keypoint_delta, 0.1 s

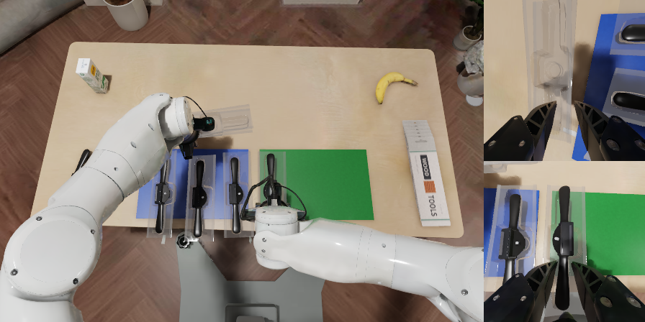R 67 806 115, 5 93 36, 100 -4 -2, 23. L -155 800 325, 4 97 25, 14 24 -96, 28. Camera 854, -1 96 29, 100 1 0

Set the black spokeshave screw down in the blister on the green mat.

R500501499523500499476502500 L501501500499499505500501496
